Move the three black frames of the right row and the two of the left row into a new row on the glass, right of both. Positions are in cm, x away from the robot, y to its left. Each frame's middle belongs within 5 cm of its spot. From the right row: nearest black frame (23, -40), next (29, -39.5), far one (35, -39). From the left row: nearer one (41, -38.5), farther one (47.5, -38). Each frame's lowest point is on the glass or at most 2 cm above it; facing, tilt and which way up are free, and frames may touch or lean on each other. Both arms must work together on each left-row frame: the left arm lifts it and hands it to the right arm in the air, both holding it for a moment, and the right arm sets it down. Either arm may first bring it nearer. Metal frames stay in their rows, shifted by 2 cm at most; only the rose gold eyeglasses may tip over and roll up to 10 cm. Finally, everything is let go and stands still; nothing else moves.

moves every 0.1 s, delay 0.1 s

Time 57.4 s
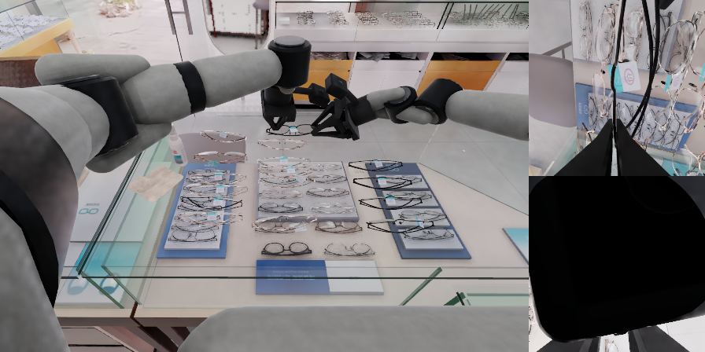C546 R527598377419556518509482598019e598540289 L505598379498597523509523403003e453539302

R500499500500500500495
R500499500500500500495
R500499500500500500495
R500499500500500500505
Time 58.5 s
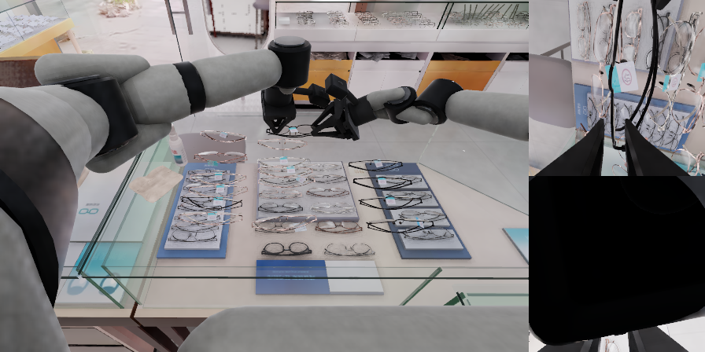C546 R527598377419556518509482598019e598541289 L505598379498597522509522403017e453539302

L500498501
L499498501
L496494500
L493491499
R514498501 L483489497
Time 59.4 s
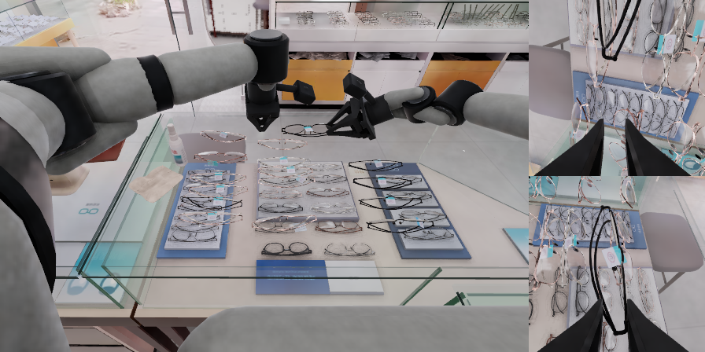C546 R542598379420556518510482598019e600541287 L495593373499597523508523403017e441536296

R558501502 L470498473
R557502501 L469500472
R557502501 L470501472
R547510501 L470500472
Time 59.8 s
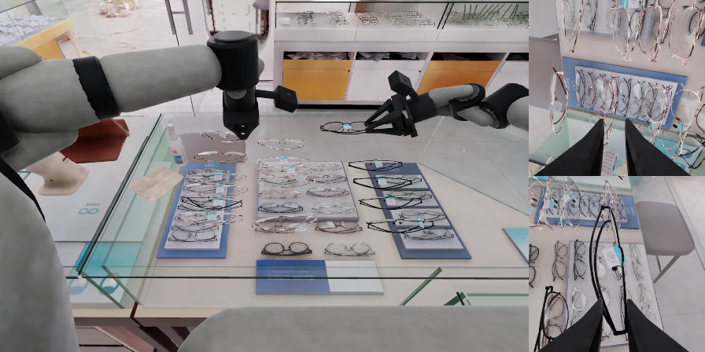C546 R570598381420557520511482598019e602544287 L482592360499597524508524403017e428532285

R535519500 L470499472
R513527497499497501500 L471499472
R502529497 L471498473
R495522498 L482498484
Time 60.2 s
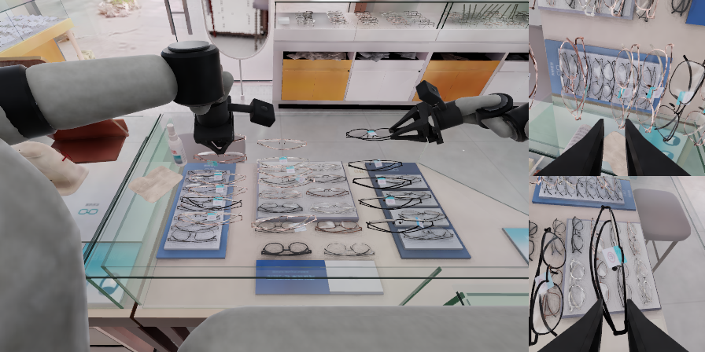C546 R578606381420557519510482598019e599549289 L473592350498597523509523403017e421529277

R495515498 L493499495
R497507499
R499504499 L502499501
R499502498500499500527 L502499501
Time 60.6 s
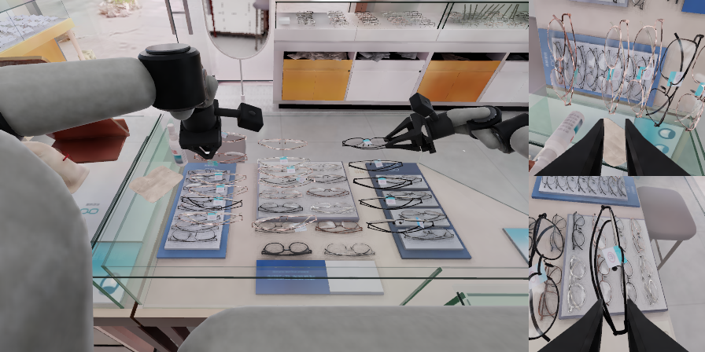C546 R577611381420557519510482598023e597553291 L470591348497597523510523403017e419528273

R498501498500499500527 L502499501e502495501
R499499499500499500518 Le502495501
R499500498 L500498501
R499500498 L499499502
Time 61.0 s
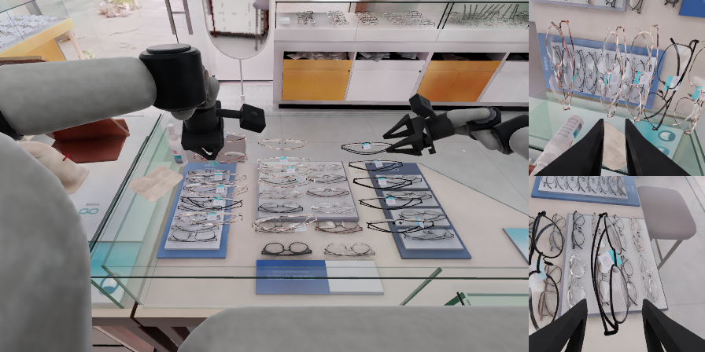C546 R577611381420557519510482598044e597553291 L471592348498597522509522403017e419527273

R499499499
hold
R499500498 L500498501
hold
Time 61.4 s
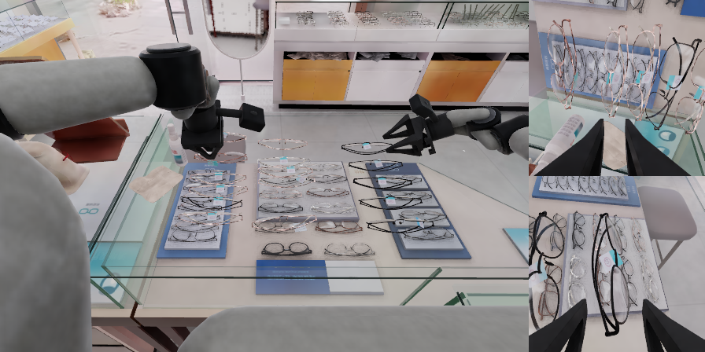C546 R577611381419556518510482598044e597553291 L471591348498597523509523403017e419527273

hold
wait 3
R505495499
R510490498
R517483497
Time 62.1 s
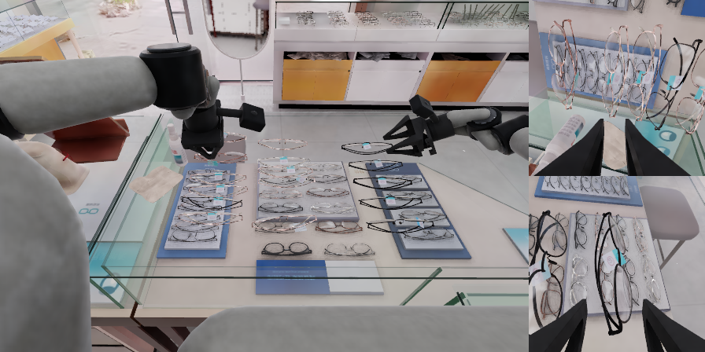C546 R578611380419557517509483598044e598552291 L471592348498597523509523403017e419527273

R522479497
R520475494
R516471492
R513471486
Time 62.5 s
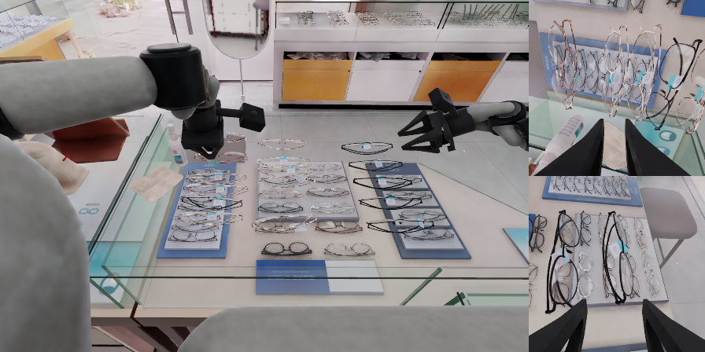C546 R585604376419556516508483598044e602549287 L471592348498597523509523403017e419527273

R511471483
R508480491
R506489500
R501496503
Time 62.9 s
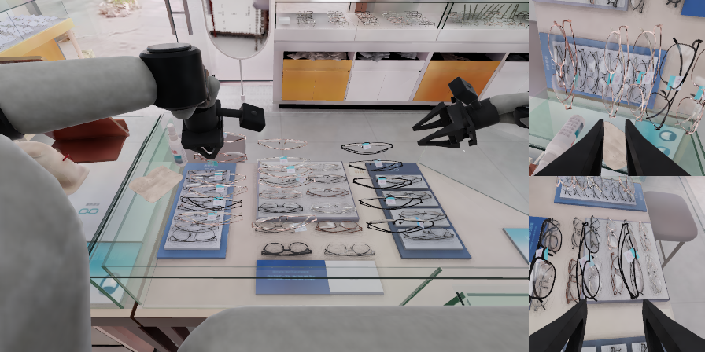C546 R588597371420557516508483598044e608543281 L471592348498597523509523403017e419527273

R500497503
R500497503
R500497503
R500498502
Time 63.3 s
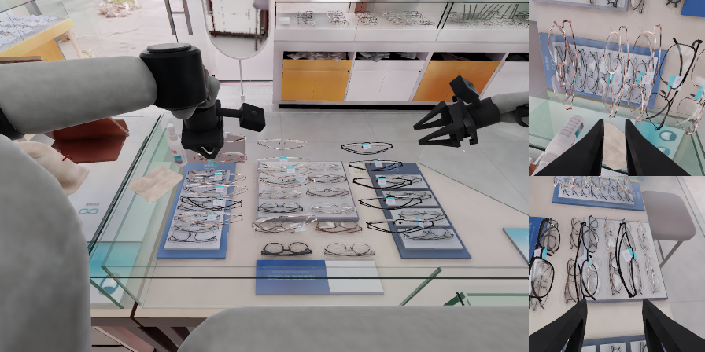C546 R588597372420557517509483598044e608542280 L471592348498597523509523403017e419527273

R500498501
hold
hold
hold
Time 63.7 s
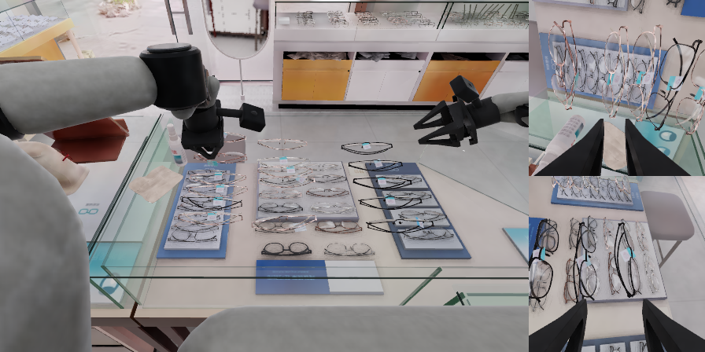C546 R588597372420557517509483598044e608542280 L471592348498597523509523403017e419527273

hold
hold
hold
hold
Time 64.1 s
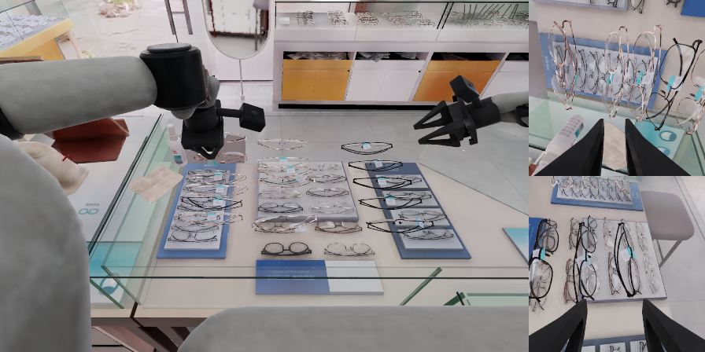C546 R588597372420557518509483598044e608542280 L471592348498597523509523403017e419527273

hold
hold
hold
hold
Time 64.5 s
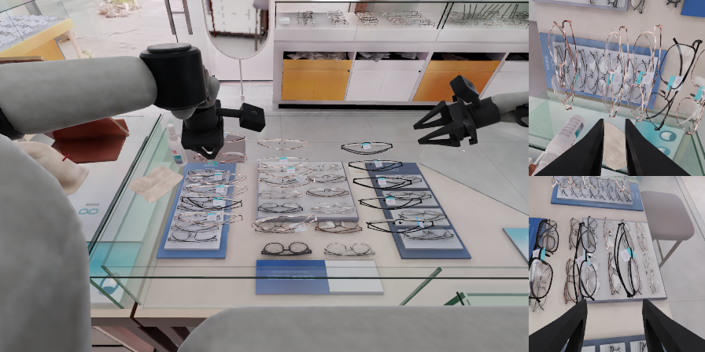C546 R588597372420557517509483598044e608542280 L471592348498597523509523403017e419527273

hold
hold
hold
hold
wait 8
done
